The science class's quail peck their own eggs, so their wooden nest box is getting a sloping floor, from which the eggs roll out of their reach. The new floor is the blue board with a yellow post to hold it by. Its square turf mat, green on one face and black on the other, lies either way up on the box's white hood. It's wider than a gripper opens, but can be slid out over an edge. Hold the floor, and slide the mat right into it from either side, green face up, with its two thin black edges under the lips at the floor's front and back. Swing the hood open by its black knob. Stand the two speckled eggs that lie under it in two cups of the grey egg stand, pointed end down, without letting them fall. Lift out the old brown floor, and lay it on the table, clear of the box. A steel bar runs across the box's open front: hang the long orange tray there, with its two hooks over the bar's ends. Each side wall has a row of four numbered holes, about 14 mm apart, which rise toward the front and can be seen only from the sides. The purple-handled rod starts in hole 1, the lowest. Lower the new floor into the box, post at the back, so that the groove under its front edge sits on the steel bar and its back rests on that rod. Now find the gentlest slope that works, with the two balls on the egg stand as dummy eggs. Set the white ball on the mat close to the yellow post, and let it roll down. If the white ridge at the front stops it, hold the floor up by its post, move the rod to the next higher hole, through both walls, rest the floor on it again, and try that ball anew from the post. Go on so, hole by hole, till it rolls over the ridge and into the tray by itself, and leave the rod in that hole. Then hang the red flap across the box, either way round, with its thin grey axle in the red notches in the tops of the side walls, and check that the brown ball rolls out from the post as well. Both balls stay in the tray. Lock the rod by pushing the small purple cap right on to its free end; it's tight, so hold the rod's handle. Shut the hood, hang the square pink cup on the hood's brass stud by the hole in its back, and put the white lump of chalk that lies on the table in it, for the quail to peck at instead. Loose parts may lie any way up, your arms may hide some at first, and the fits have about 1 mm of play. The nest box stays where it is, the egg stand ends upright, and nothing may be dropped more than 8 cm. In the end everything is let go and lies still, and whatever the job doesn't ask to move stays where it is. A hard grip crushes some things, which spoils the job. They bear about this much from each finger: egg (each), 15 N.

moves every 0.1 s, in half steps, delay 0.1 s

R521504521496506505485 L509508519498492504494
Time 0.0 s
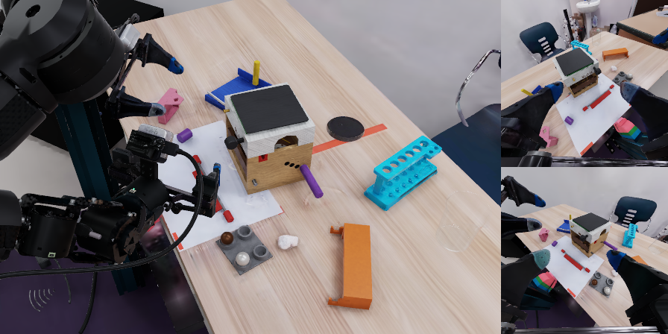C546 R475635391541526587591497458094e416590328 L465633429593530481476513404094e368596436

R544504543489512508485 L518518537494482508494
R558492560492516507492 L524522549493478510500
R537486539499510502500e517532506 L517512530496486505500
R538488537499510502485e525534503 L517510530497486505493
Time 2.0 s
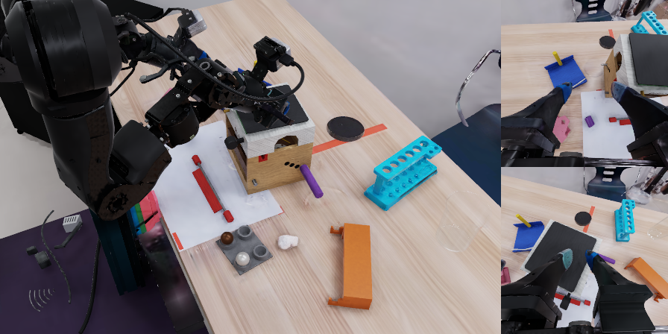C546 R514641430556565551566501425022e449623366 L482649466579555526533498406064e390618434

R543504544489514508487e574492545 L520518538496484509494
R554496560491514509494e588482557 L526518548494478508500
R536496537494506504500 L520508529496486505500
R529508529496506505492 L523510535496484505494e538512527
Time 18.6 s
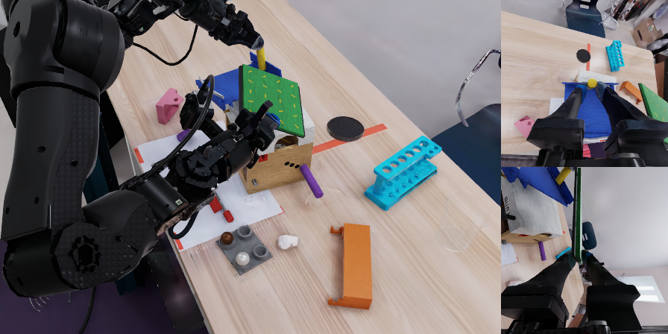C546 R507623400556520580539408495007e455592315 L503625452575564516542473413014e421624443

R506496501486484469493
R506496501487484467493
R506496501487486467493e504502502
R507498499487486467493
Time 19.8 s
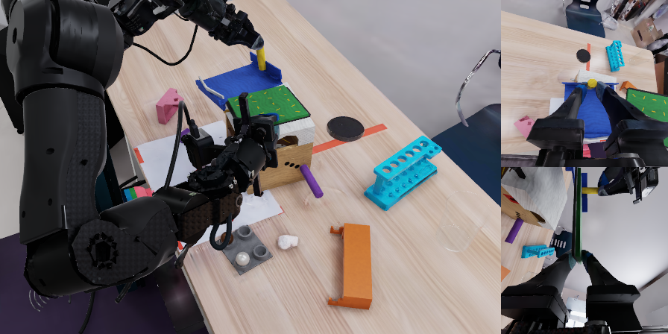C546 R507625402542515590486404522007e458593316 L503625452575564516542473413014e421624443

R504498502
R502498501
hold
hold
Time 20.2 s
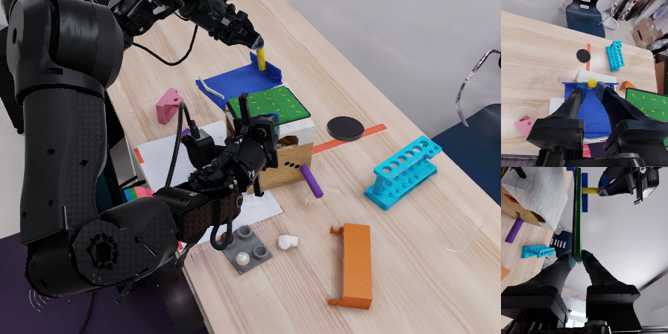C546 R507625402542514590485404522007e458594317 L503625452575564516542473413014e421624443

hold
R499500513
R497500525503502499493
R495502529
R494502528502500496493
R497510516
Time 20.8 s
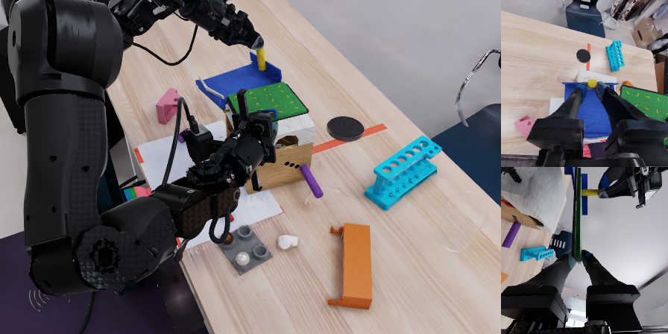C546 R506626407543513589485404522007e457597319 L503625452575564516542473413014e421624443

R500518504
R494516493
R485506491
R488506497498496504493
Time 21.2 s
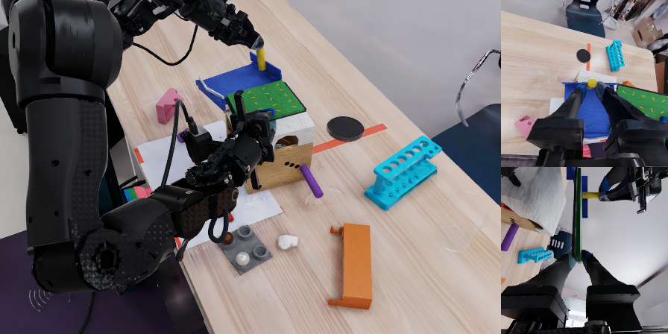C546 R505627408543511590483403520007e457600320 L502625452575565516542473413014e421624443

R496508503496490505493
R506504507496488505493
R507502508496488503493
R505502509496488503493
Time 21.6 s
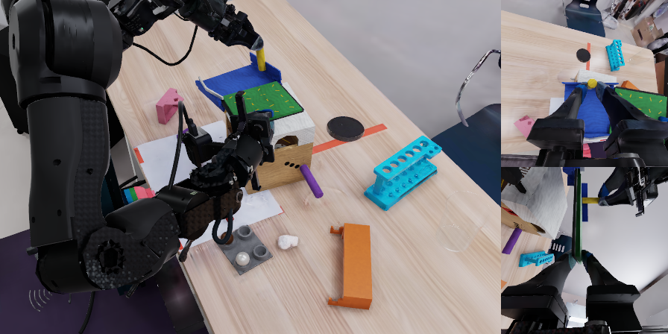C546 R505628408537513592484403520007e458599320 L502625452575565516541473413014e421624443

R505504509496490503493
R504504511498490504493
R504504511498490504493
R502502510498492504493
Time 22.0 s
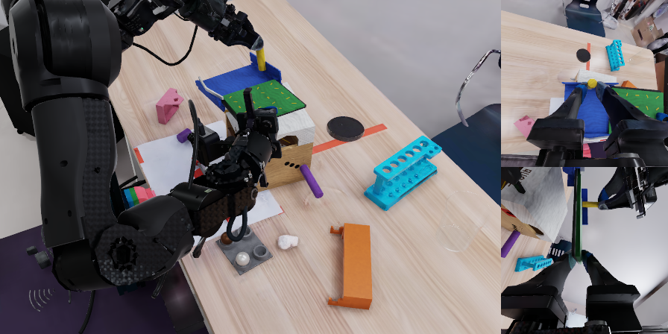C546 R506628410530515594484403520007e461600322 L502625452575565516541473413014e421624443

R499502511499494502493
R499502513499496502493
R499502513499496502493
R499502513499496502493
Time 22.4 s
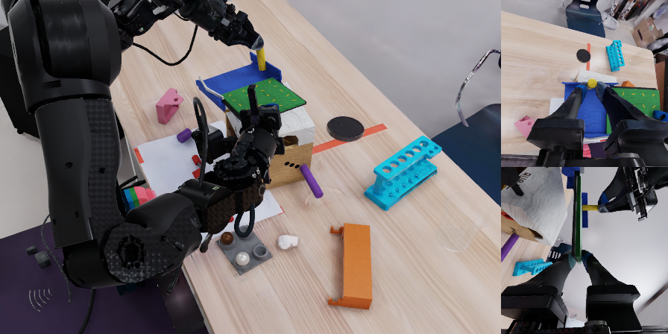C546 R506628412526516595484403520007e463602323 L503625452575564516541473413014e421624443

R499502513
R498502514499496502493
R498502514
R498500508
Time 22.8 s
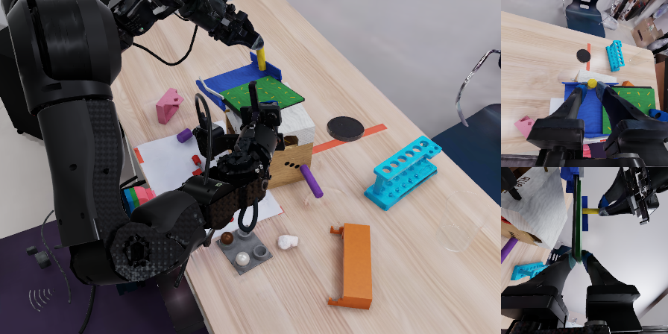C546 R506629415524517596485403521007e463603325 L503625452575564516542473413014e421624443

hold
hold
hold
R492506518
R482512534
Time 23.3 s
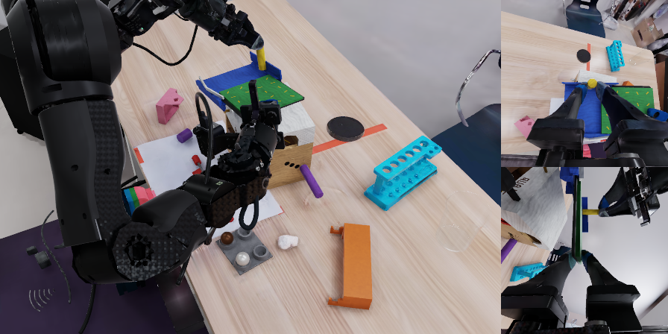C546 R506629416524517596485403521007e463605326 L503625452575564516542473413014e421624443

R480512539
R483508532
R488506525501500498493
R493504514
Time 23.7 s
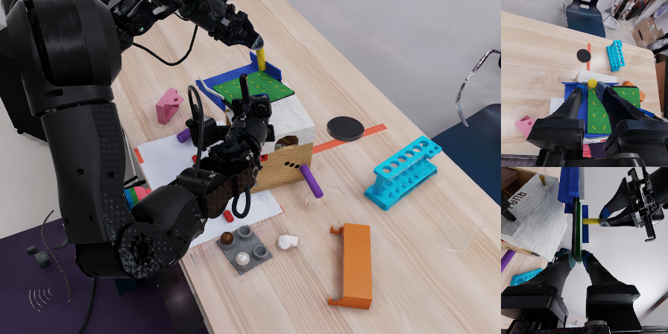C546 R502631423524517596485403521007e463609329 L502625452575565516542474413014e421624443

R494502513
R494502513
R493502514e511500505
R493502514e514500504
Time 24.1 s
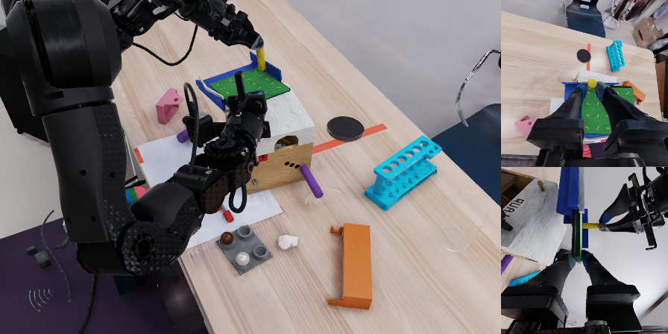C546 R501632426524516596484403520007e462610331 L502625452575564516542473413014e421624443

R494502513
R495504511
R496502509
R498500504
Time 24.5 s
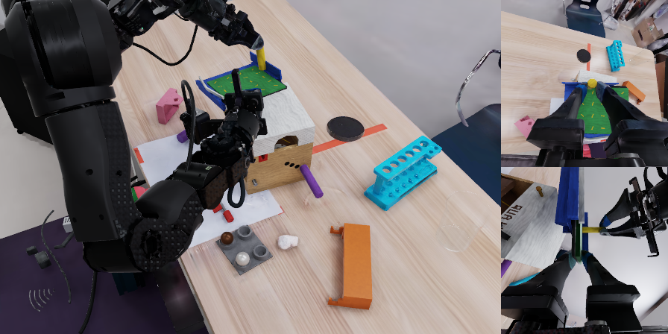C546 R500633428524516596484403520007e464611332 L502625452575564516542473413014e421624443

hold
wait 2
R502498501500500500514
R502500501500500500510
R500500500500500500507
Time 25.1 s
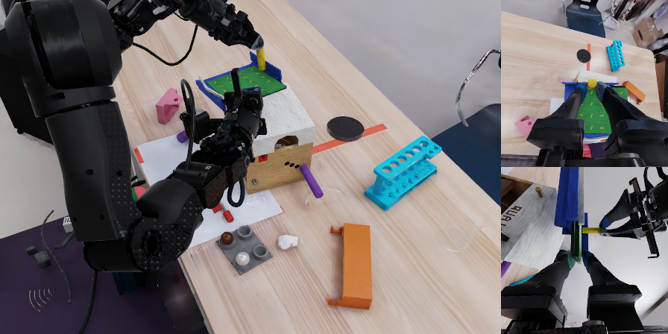C546 R500633428524516596484403520013e464611333 L502625452575564516542473413014e421624443

hold
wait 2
R506498487
R512494475
R515494467
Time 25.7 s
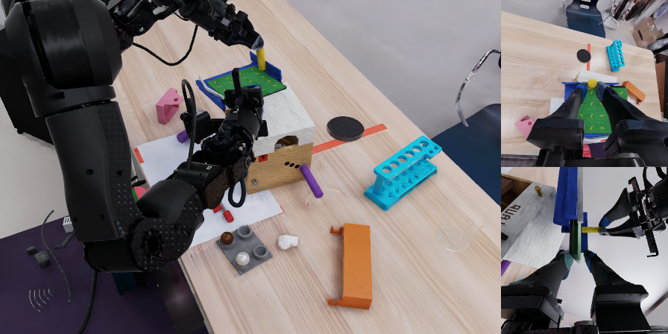C546 R500632427524516596484403520017e464610332 L502625452575564516542473413014e421624443

R515492467
R507494479499498502483
R502498492500498500483
R498500499500500500495
